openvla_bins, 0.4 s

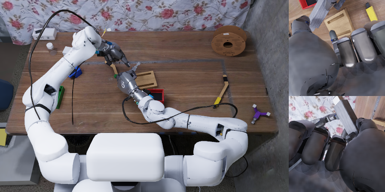R -83 -105 1269, 17 -56 81, 73 62 27, 19, tips -51 -149 233, -50 -178 233, -23 -145 131, -4 -146 130, 13 -153 123. L -91 -156 1259, 52 81 26, -18 -19 96, 49, tips -65 143 220, -65 202 218, -29 158 121, -10 158 117, 5 162 110. Camera 1252, 0 -50 -87

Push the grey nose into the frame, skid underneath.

128 128 128 128 128 128 0 128 128 128 128 128 128 128 128 128 128 128 128 128 128 128 134 137 131 128 128 128 141 128 128 128 128 128 128 128 128 128 128 128 128 128 128 128
